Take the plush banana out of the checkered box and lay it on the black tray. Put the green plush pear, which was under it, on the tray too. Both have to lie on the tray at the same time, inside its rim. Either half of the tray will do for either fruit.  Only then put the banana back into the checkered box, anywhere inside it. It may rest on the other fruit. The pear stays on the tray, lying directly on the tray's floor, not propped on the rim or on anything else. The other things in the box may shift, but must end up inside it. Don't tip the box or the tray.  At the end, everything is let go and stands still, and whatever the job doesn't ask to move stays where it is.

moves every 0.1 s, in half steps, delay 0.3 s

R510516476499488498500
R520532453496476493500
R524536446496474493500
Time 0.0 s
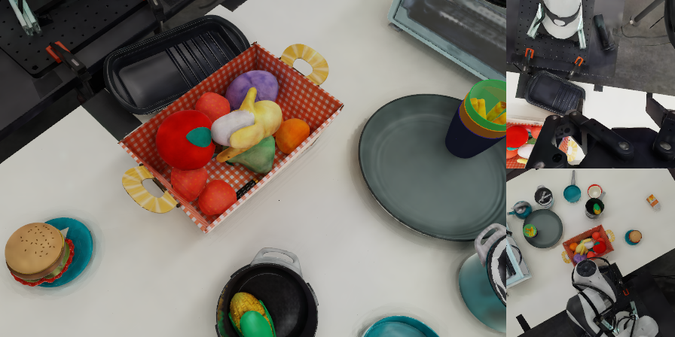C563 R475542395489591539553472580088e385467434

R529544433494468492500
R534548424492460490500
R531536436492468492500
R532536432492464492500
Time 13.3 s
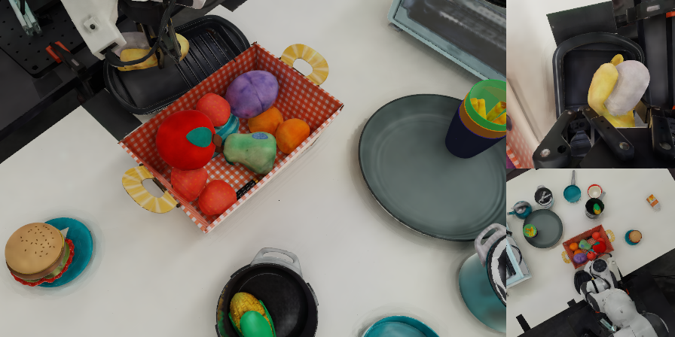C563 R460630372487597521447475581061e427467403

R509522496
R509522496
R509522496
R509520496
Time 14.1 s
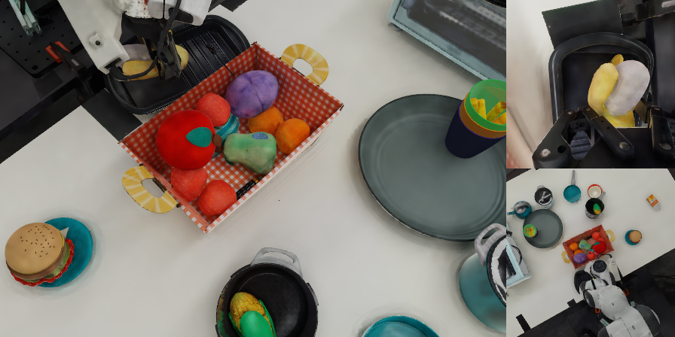C563 R460635372486597521447475581061e434470400

R509506496502498500510
R509506496
R505506497
R503504497
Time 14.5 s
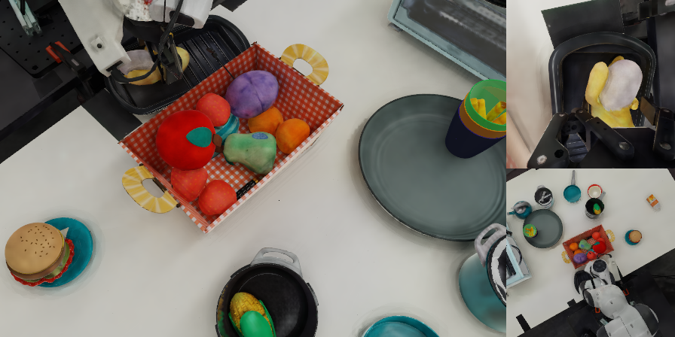C563 R460636372486597521447475581078e435470399

hold
hold
hold
R499496504
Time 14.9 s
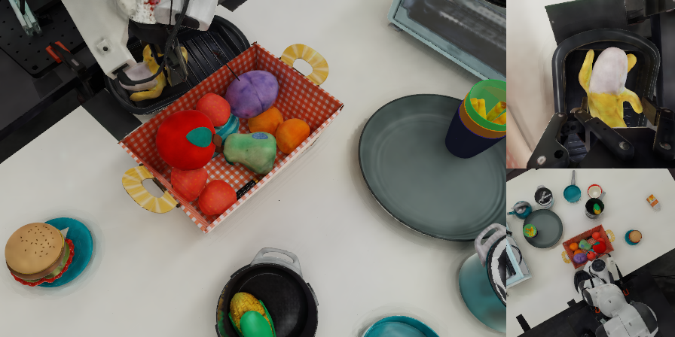C563 R461637371486597521447474581078e436471398

R499496504
R499496504
R499496504
R499496504
R499496504
R500496502
hold
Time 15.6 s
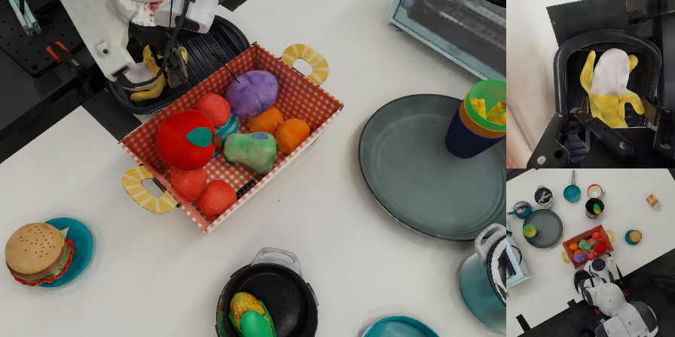C563 R461637371486597522447474580078e436471398

hold
hold
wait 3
R504468493
R507438487
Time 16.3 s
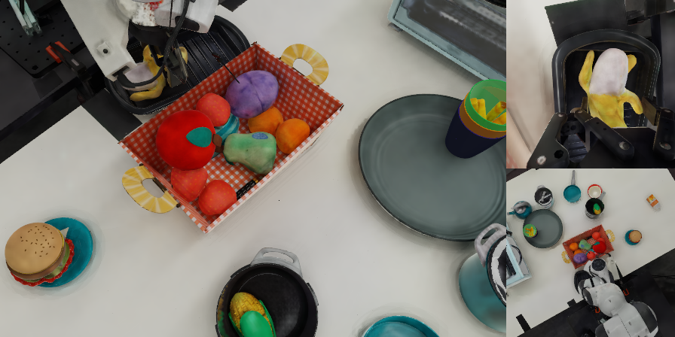C563 R461637371486596522447474580078e436471398

R515400473494512500489
R524372461490524499489
R535368451486536499493
R543374443482544498500
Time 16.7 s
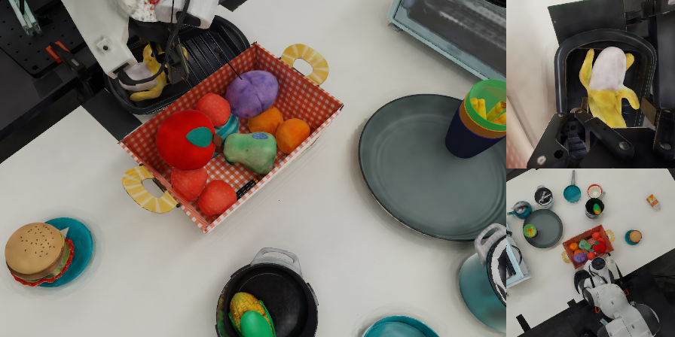C563 R462631370486596523447473580074e430468401

R547404438482546498500
R548430434484544500500
R537460443487536503500
R540480438486536505500
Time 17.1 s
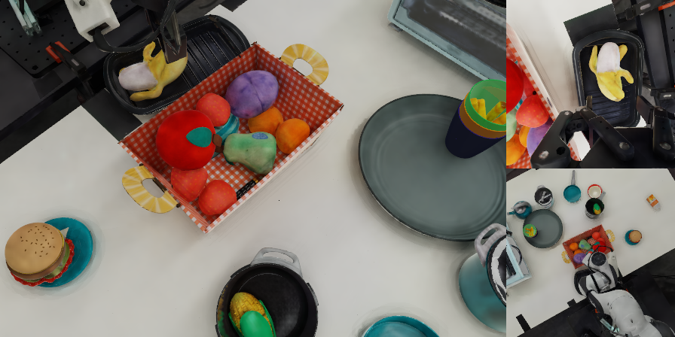C563 R470612362493598519462480590067e417464408

R548492434486538507500
R542500438488534507500
R550510432488534507500
R558518426486536507500
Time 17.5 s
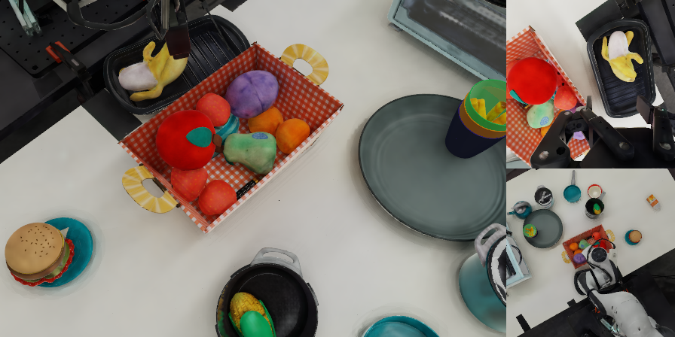C563 R477604354498599514480486597067e414464410

R554524431488532505500
R562526425486534505500
R565528423487534503500
R565528423485532502500
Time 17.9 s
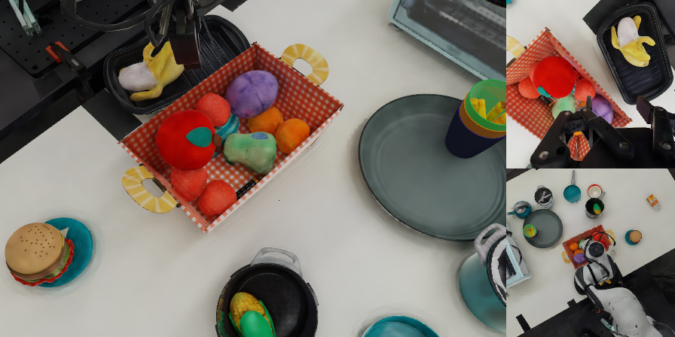C563 R483602346499599510496490599067e418464407

R552528439489524503500
R548530448489520501500
R543528453491518502500
R542526457491516502500
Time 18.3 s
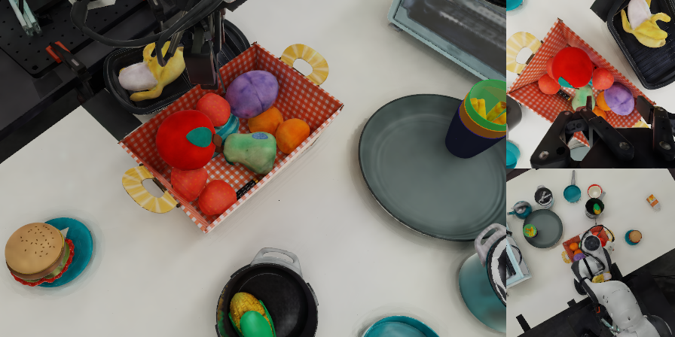C563 R490602338500600506510494599067e424466403

R539526460491514502500
R535526466491512502500
R533526469492512500500
R530526472494510500500
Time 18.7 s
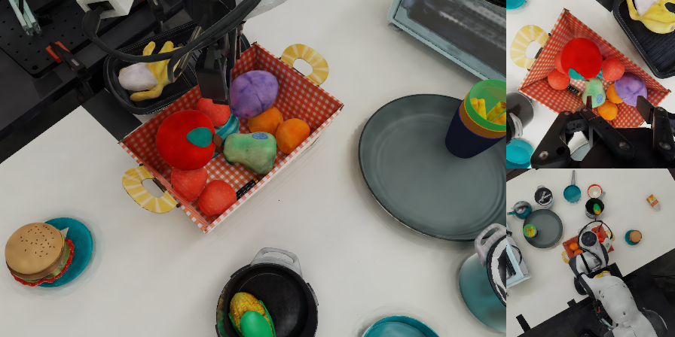C563 R494603333500600504517496599067e428468401

R530526472494510500500
R530524472494510500500
R526524478494508500500
R523526483494508500500
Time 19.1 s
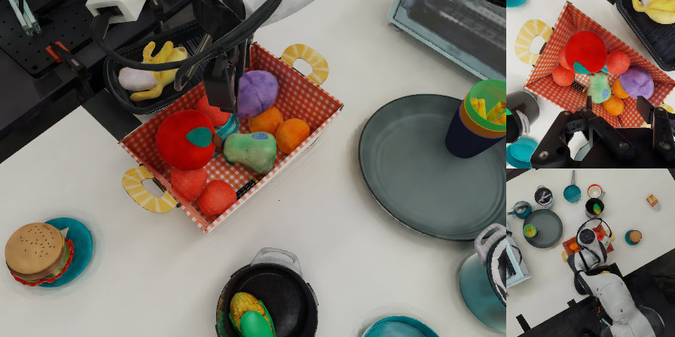C563 R496603330500600503520497598067e430469400

R518526486496506501500
R517526490496504501500
R517524490496504501500
R517524490496504501500
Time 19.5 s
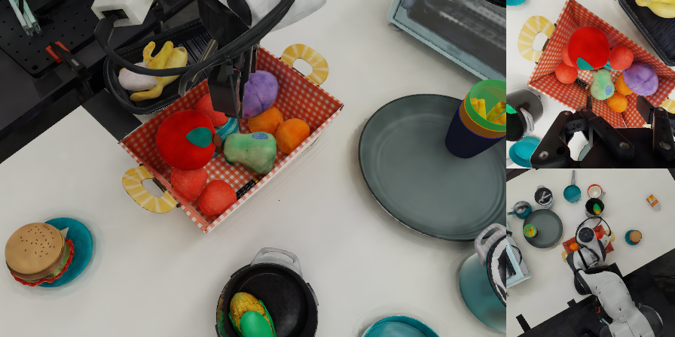C563 R498603329500600502522498597067e432469399

R515522491
R510516492
R505508495
hold
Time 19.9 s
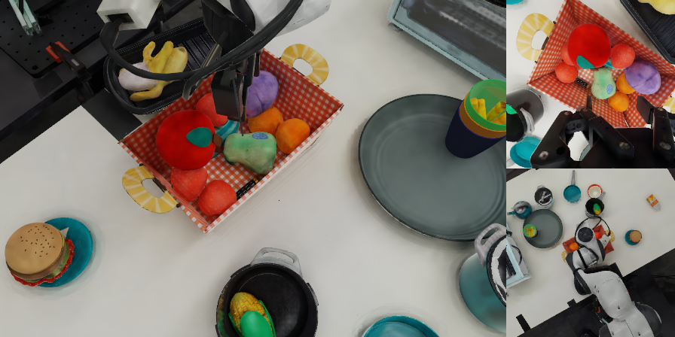C563 R499605328500600501524499597067e433470398

R498496500
R498494501
R496496501
R495496503
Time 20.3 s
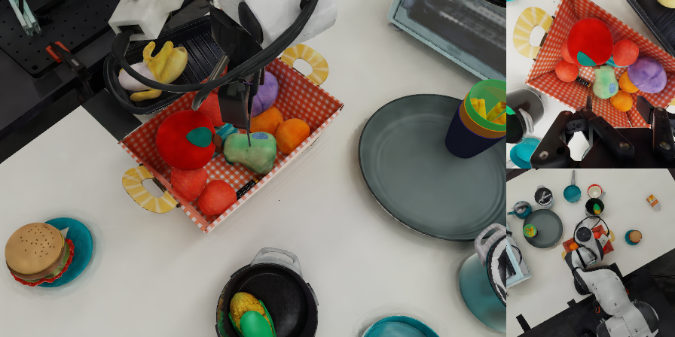C563 R500607327500600500524500597067e435471397

R495496503
R497496503
R497496503
R497496503
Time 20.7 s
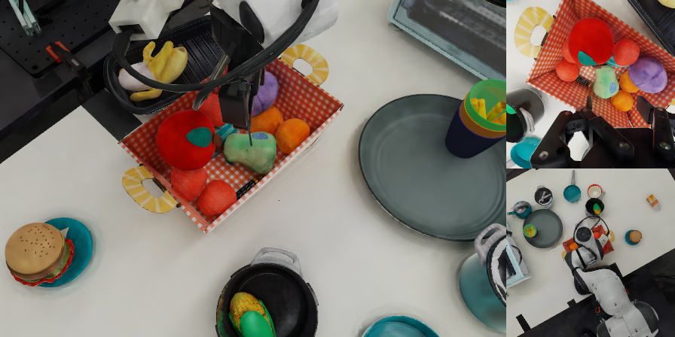C563 R500607327500600500524500597067e435471397

R497496503
R495496503
R495498503
R495500503
R495500503
R497500503
hold
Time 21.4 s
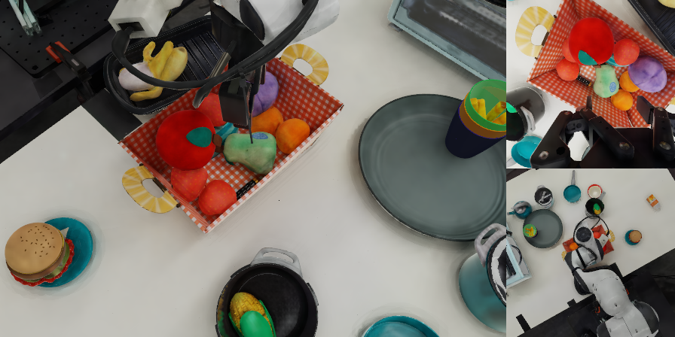C563 R500606327500600500524500597067e435471397

hold
hold
hold
R500530498
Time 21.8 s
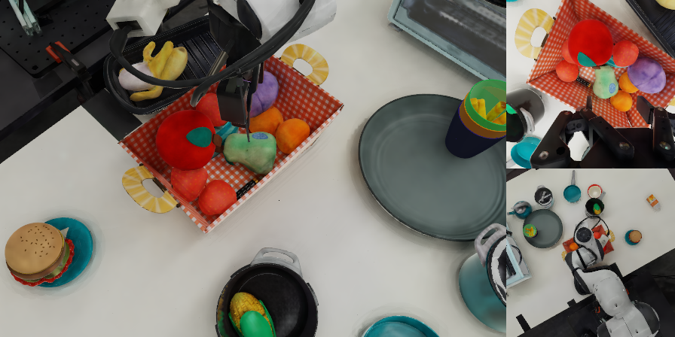C563 R500606327500600500524500597067e435471397

R501560496
R503574495
R508596494
R512606493500502498500
R514608493
R516586494
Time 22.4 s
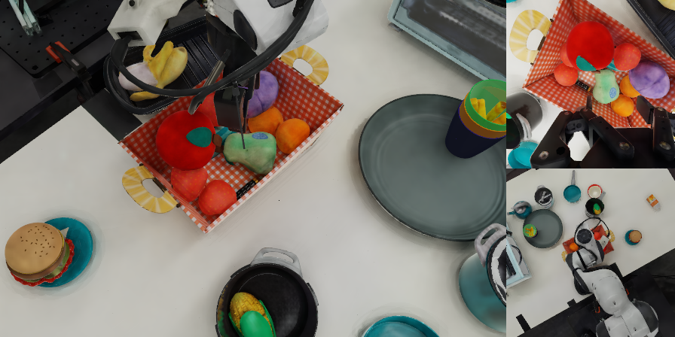C563 R498612328499600499524501597067e438472396

R515576491
R515564489
R516558487
R516554485
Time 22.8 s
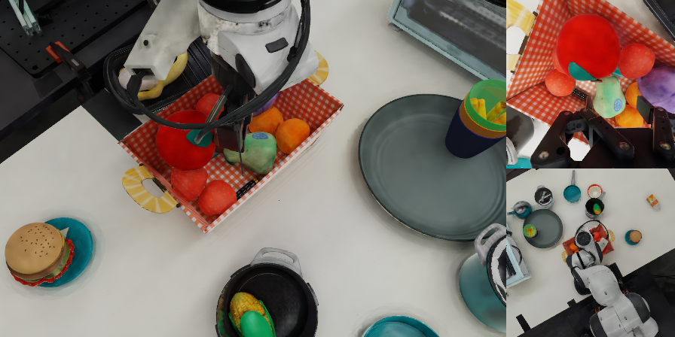C563 R498625329498600499525502597067e444477392

R516550485
R518544486
R517540488
R517538488
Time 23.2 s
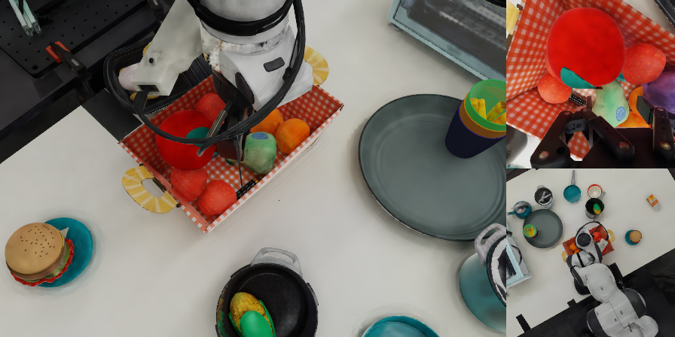C563 R498630329498600499525502597067e447480390

R516538487
R516536487
R516532487
R516528487
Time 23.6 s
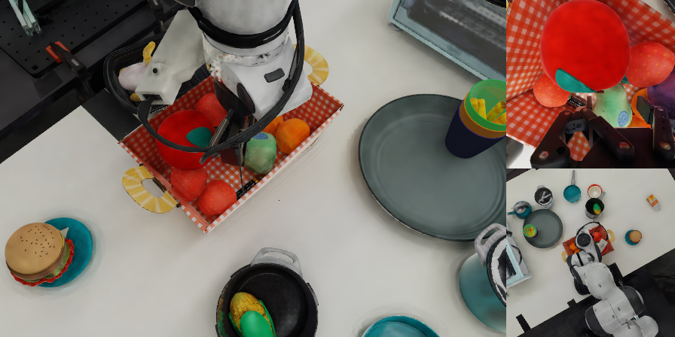C563 R498633329498600499525502597067e449481388

R515524489503500495460
R515522489503500495460
R515520489503498495460
R515520489503498495460
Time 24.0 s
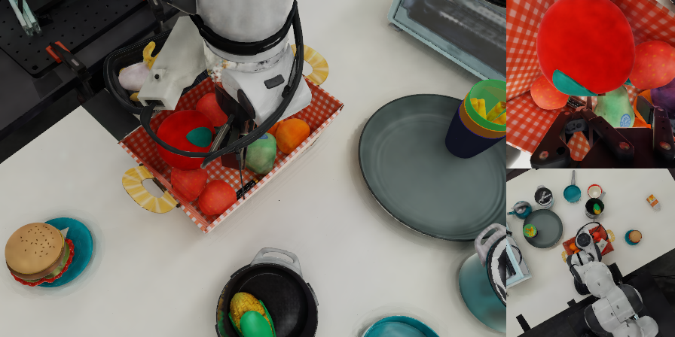C563 R498635328498600499525502597063e450482387

R511520490501498496460
R508518494500500498460
R505514497500500500460
R502514499
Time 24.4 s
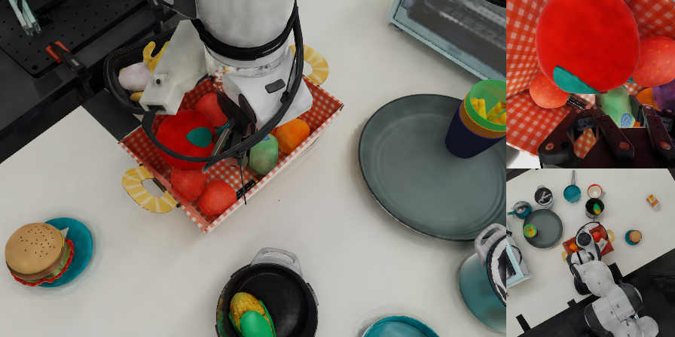C563 R499636327500600500525500597045e450483386

R502514499
R500514500
R500514500
R500514500
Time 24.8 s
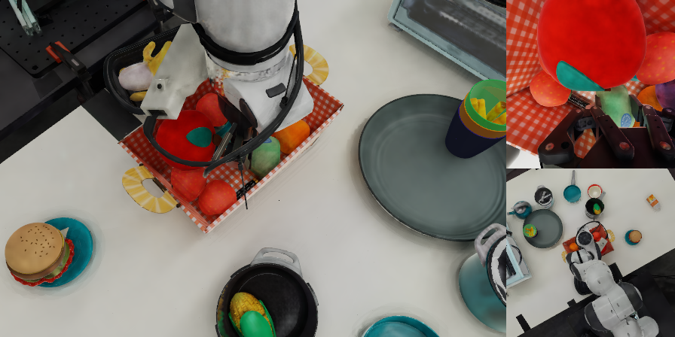C563 R500636327500600500525500597045e450483386

R500514500
R500514500
R500514500
R500514500
R500514500
R500514500
R500514500
R500514500
R500514500
R500514500
R500514500
R500514500
R500486500
R500456500
R500414502
R497372503
R490338514501508502490
R483320525501518504490
R478360530501516504490
R465396557500520506490
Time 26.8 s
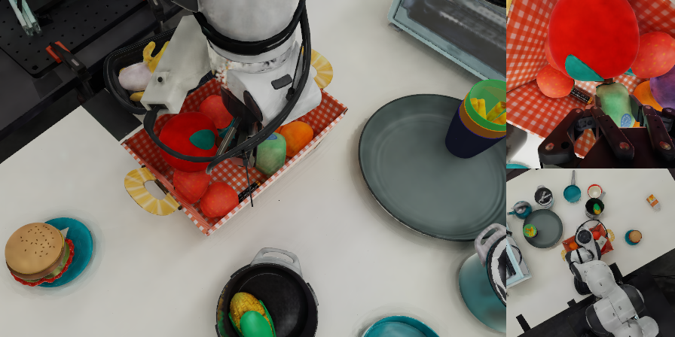C563 R502626325502600500525500597045e446479389

R450428582502524507490
R443446597502526509490
R440458609502528507490
R438464614500530506490
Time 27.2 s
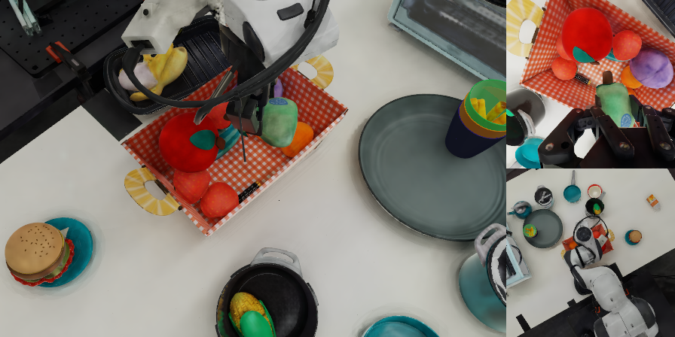C563 R503609327503600499534500594045e437472396

R437472618500532506490
R437476620499532504490
R439478619499532504490
R442480617498532501490
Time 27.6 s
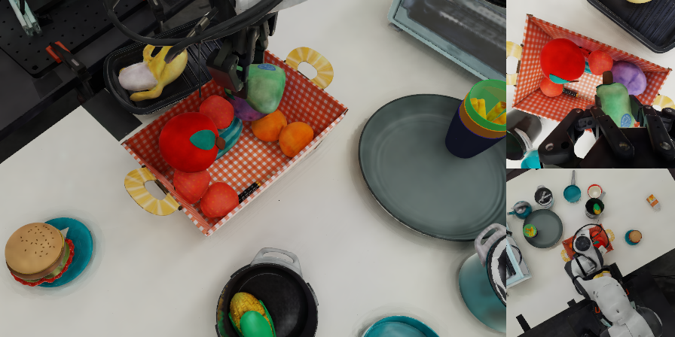C563 R498606340501600500546499589045e429468403

R444484614496532501490
R445490612496532501490
R445494610496530501490
R446506606496528501490
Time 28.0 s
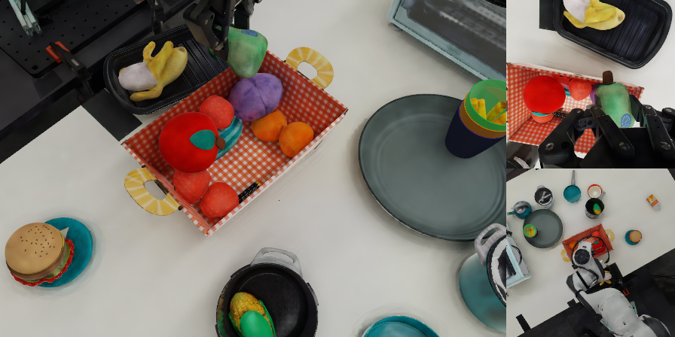C563 R493605356500600502559499580045e421465409

R448516598496526499490
R451522587494524499490
R458520570496520499490
R464522553496514501490
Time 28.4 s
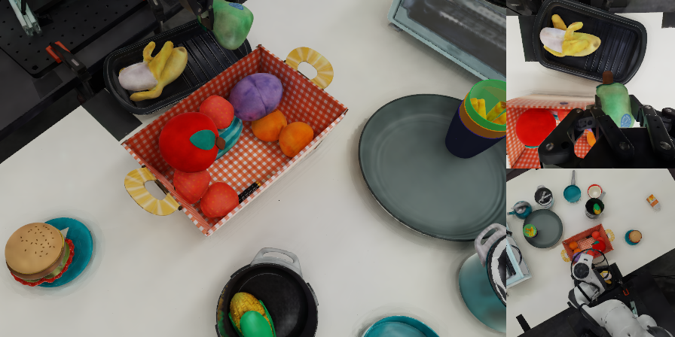C563 R488607370499600502570499572045e414463414

R472524538496508499490
R478524530496506499490
R482526524
R482526522
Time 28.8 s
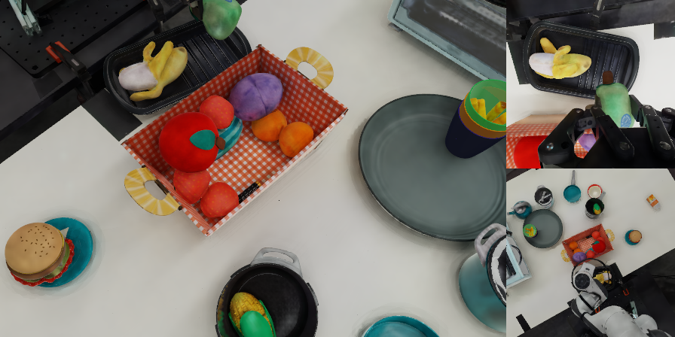C563 R485612377500600501575499567045e413463416

R484524521
R486524521
R486522521
R486522521
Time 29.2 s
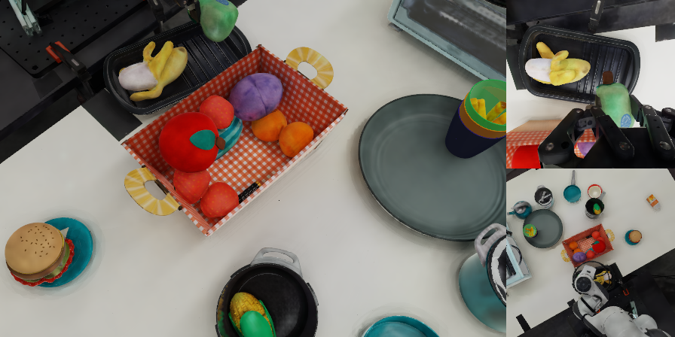C563 R484615379501600500575499566045e415463415

R487516519
R487510517
R488506516
R488502516
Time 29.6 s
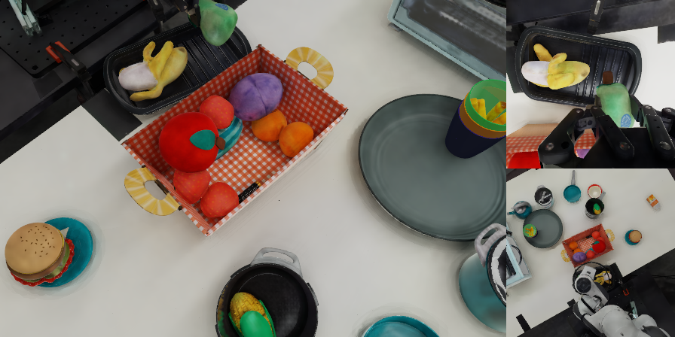C563 R484617380501600500575499566045e417463414

R489502512
R492500508
R493496502
R497494497
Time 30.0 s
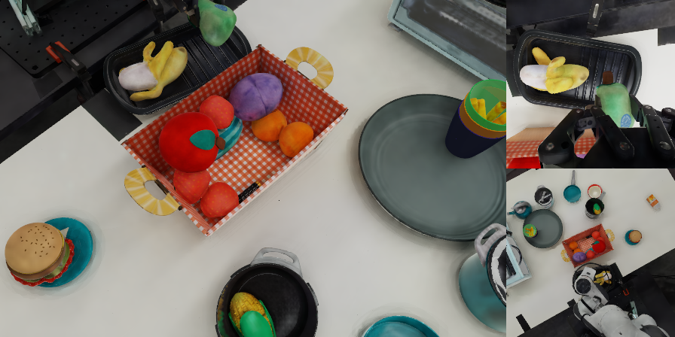C563 R483619381500600500576500565045e418464414

R497494495
R499494498
R498496500
hold
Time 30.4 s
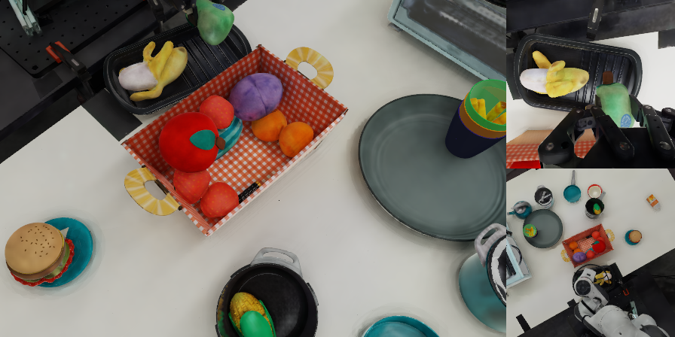C563 R482619382500600499576500565045e418464414

hold
hold
hold
hold
